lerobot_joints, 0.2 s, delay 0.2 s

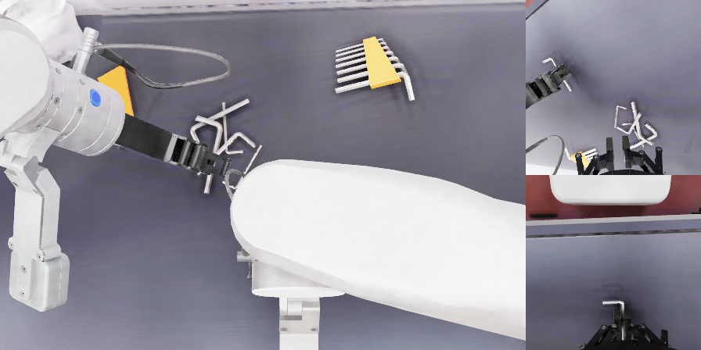R joints 75 13 -100 -85 -18 -15 73, 358 1 20, -1 0 -100, 1 100 0, 3. L joints -89 39 108 -79 48 -55 -13, 458 93 83, -1 -45 -89, 36 83 -42, 11. Camera 287 4 720, 24 4 -97, -1 -100 -4
{"right_j1.pos": 74.9, "right_j2.pos": 13.1, "right_j3.pos": -100.3, "right_j4.pos": -85.0, "right_j5.pos": -18.3, "right_j6.pos": -15.0, "right_j7.pos": 72.7, "right_grip.pos": 4, "left_j1.pos": -88.7, "left_j2.pos": 39.5, "left_j3.pos": 108.3, "left_j4.pos": -79.0, "left_j5.pos": 47.5, "left_j6.pos": -54.6, "left_j7.pos": -12.8, "left_grip.pos": 16}

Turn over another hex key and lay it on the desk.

{"right_j1.pos": 78.3, "right_j2.pos": 11.3, "right_j3.pos": -106.6, "right_j4.pos": -83.5, "right_j5.pos": -15.8, "right_j6.pos": -13.7, "right_j7.pos": 67.7, "right_grip.pos": 22, "left_j1.pos": -93.3, "left_j2.pos": 31.8, "left_j3.pos": 114.3, "left_j4.pos": -76.9, "left_j5.pos": 43.8, "left_j6.pos": -56.4, "left_j7.pos": -23.0, "left_grip.pos": 15}
